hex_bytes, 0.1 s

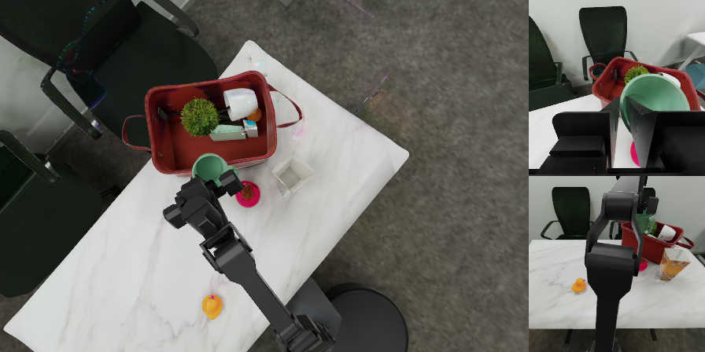R -172 819 85, -42 58 70, 85 -1 53, 6. Camera 1126, 0 99 12, 100 0 0

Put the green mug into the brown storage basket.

8497AB8C583F879815FFF
